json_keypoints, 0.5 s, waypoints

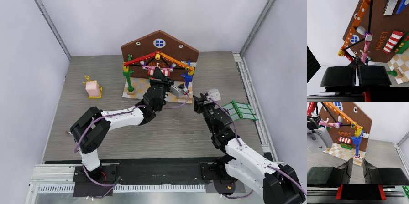R 312 -193 198, 97 25 0, 25 -97 1, 30. L 409 -5 277, 96 -25 7, 6 -7 -100, 0. Camera -162 7 966, 50 1 -87, -1 -100 -2
{"right": {"points": [195.4, -222.4, 197.2, 305.4, -168.2, 197.4, 317.9, -217.0, 197.9]}, "left": {"points": [292.9, 25.6, 268.1, 409.2, -5.5, 266.8, 408.0, -4.2, 286.7]}}

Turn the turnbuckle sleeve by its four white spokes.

{"right": {"points": [195.5, -222.5, 197.5, 305.6, -168.6, 197.7, 317.9, -216.9, 198.2]}, "left": {"points": [298.8, 24.5, 244.2, 414.9, -6.2, 236.5, 414.6, -6.0, 256.5]}}
